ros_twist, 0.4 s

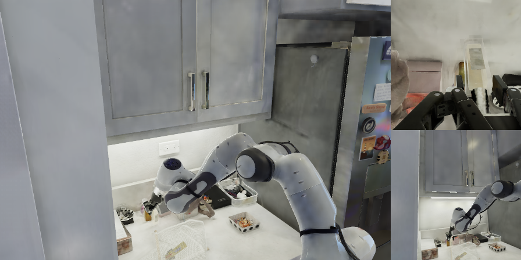R 791 134 74, 50 0 -87, 0 100 -1, 41. Camera -325 714 851, 77 -56 -30, -59 -81 0

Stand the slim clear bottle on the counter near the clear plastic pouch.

twist: {linear: {x: 0.000, y: -0.001, z: -0.001}, angular: {x: 0.00, y: 0.00, z: 0.00}}
gripper: {position: 0.000}
